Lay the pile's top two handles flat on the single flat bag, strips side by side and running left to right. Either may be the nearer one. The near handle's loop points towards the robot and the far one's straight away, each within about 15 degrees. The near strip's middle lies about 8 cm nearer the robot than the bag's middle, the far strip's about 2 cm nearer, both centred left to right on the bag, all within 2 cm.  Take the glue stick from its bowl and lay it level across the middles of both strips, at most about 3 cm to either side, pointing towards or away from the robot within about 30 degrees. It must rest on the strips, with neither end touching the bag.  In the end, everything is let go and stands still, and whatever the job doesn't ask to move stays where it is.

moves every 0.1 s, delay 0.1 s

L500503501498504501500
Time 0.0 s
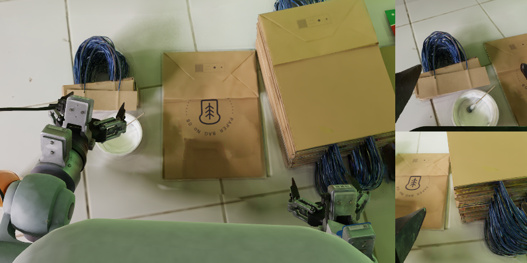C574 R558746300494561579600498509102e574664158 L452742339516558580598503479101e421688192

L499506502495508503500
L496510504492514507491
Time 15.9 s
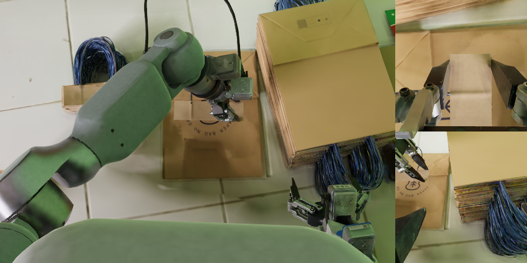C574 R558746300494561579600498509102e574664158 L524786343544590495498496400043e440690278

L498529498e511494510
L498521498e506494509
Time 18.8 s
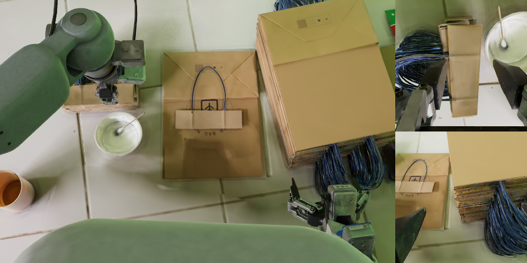C574 R558746300494561579600498509102e574664158 L453768352501600509504509400050e399674277

L478506502
L489503501
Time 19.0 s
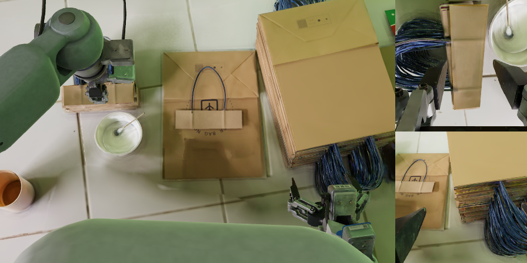C574 R558746300494561579600498509102e574664158 L448770352500600509504509400050e397673276

L495501501
hold
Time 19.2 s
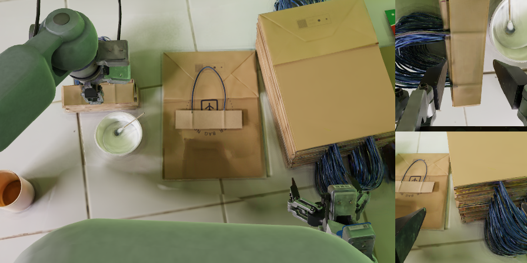C574 R558746300494561579600498509102e574664158 L446770352500600508504508400050e397673275

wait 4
L501508500506501500500
L502517500511501500500
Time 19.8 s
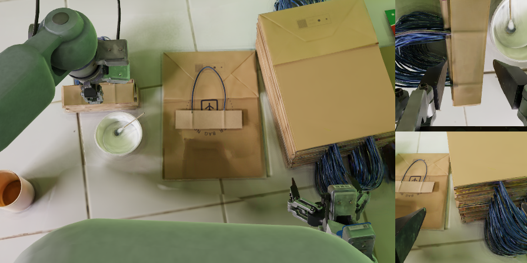C574 R558746300494561579600498509102e574664158 L446770353500599511505511401050e396674274

L502520494505501500500
L502517497
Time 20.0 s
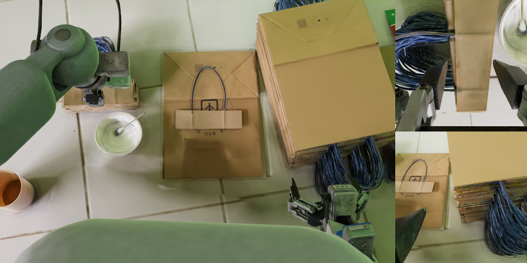C574 R558746300494561579600498509102e574664158 L446774353500599517504517402050e396675271

L500510504e511512495
L499508502e510512493
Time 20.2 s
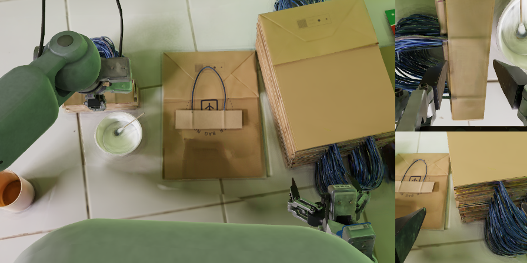C574 R558746300494561579600498509102e574664158 L446777353500598518503518402050e397677270

L501506498
L500504499
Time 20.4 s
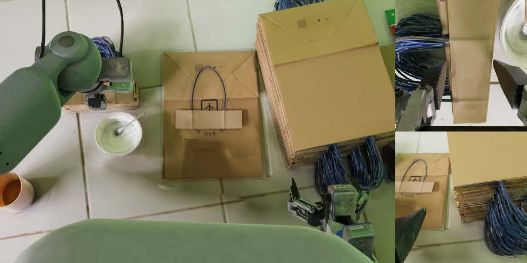C574 R558746300494561579600498509102e574664158 L447778353500598518504518402050e399679269

hold
hold
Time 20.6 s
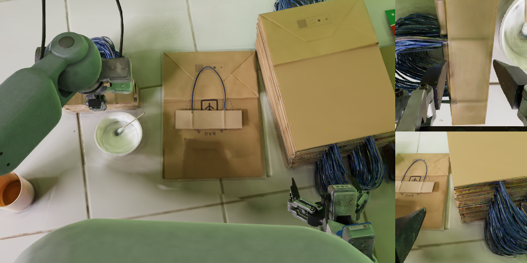C574 R558746300494561579600498509102e574664158 L446779353500599517504517402050e399680269

L500500500500500500480e504506495
L500500500500500500480e504506495
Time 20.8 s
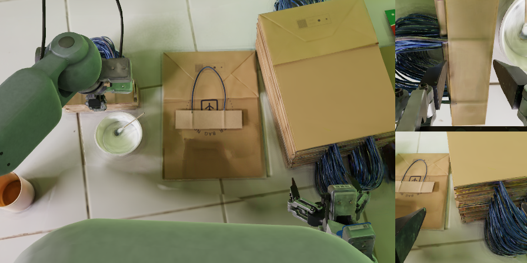C574 R558746300494561579600498509102e574664158 L446779354500598517504517402047e400680268

L501501498500500500486
L500500499500500500488
